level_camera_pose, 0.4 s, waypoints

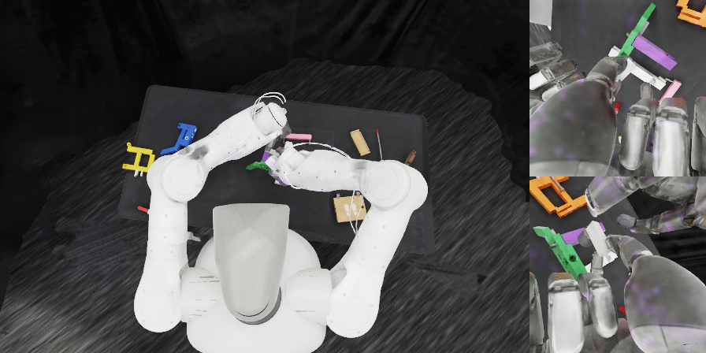R 41 1103 427, -48 47 74, -8 -86 50, 14, tips -41 -84 195, -41 -105 196, -24 -78 98, -3 -82 92, 18 -87 80. L 14 1079 453, -37 92 -15, 52 33 79, 35, tips -46 72 198, -46 116 198, -25 75 101, -5 78 96, 15 80 86. Camera 1288, -1 96 30, 100 1 0
R510776357452547574492414550014t500500500i500500500m500500500r500500500l500500500 L503770363463592485552533579035t500500500i500500500m500500500r500500500l500500500

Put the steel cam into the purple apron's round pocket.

R510776357452547574492413549000 L505774361464592485552533579034
